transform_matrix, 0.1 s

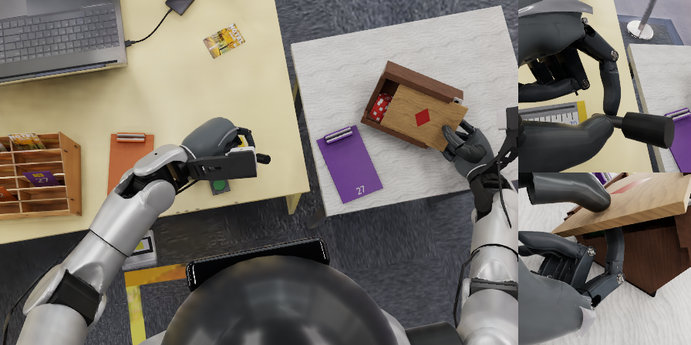R 369 -465 89, 63 77 5, 61 -46 -65, 6, tips 49 120 92, 41 129 116, 16 103 60, 2 115 66, -20 114 63. L 362 -52 192, -38 -59 -71, -83 56 -3, 5, tips 58 -130 93, 44 -139 106, 21 -111 51, 1 -118 56, -19 -119 55. Camera 153 -28 1260, 16 -3 -99, -19 -98 0
right matrix: 0.481 0.607 0.632 0.369 -0.441 -0.456 0.773 -0.465 0.758 -0.651 0.049 0.089; gripper: 0.006; thumb: 0.049 0.120 0.092; index: 0.041 0.129 0.116; middle: 0.016 0.103 0.060; ring: 0.002 0.115 0.066; little: -0.020 0.114 0.063
left matrix: -0.416 -0.828 -0.376 0.362 -0.578 0.560 -0.593 -0.052 0.702 -0.029 -0.712 0.192; gripper: 0.005; thumb: 0.058 -0.130 0.093; index: 0.044 -0.139 0.106; middle: 0.021 -0.111 0.051; ring: 0.001 -0.118 0.056; little: -0.019 -0.119 0.055

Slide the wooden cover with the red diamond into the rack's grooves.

right matrix: 0.482 0.608 0.631 0.369 -0.440 -0.455 0.774 -0.463 0.758 -0.651 0.048 0.089; gripper: 0.020; thumb: 0.048 0.117 0.098; index: 0.041 0.133 0.118
left matrix: -0.415 -0.828 -0.376 0.362 -0.579 0.560 -0.593 -0.052 0.702 -0.028 -0.712 0.192; gripper: 0.000; thumb: 0.058 -0.129 0.094; index: 0.044 -0.138 0.106
